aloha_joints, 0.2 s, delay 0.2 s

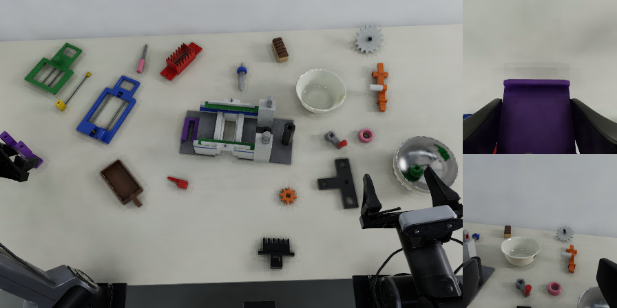R joints 5 2 -1 3 10 -6, 186 -286 229, 99 7 -11, 8 -99 8, 100. L joints 52 118 -65 -52 50 -61, 327 508 53, 49 -30 -82, 52 85 0, 56. Camera -17 -1 830, 40 1 -92, -2 -100 -2
[0.912, 2.051, -1.141, -0.901, 0.879, -1.058, 0.56, 0.089, 0.035, -0.010, 0.045, 0.170, -0.111, 1.00]

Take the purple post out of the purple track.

[0.911, 2.066, -1.146, -0.912, 0.881, -1.053, 0.14, 0.089, 0.035, -0.010, 0.045, 0.170, -0.111, 1.00]
